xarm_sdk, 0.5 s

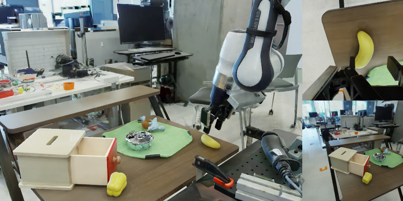R 491 -115 71, 23 -2 -97, 11 99 0, 56. Camera -2 617 448, 71 -64 -30, -67 -74 0
arm.set_servo_cartesian([491.3, -115.0, 71.3, 179.7, 13.5, 173.6])
arm.set_gripper_position(533)

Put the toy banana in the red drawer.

arm.set_servo_cartesian([498.5, -117.1, 21.1, 180.0, 13.6, 174.2])
arm.set_gripper_position(538)
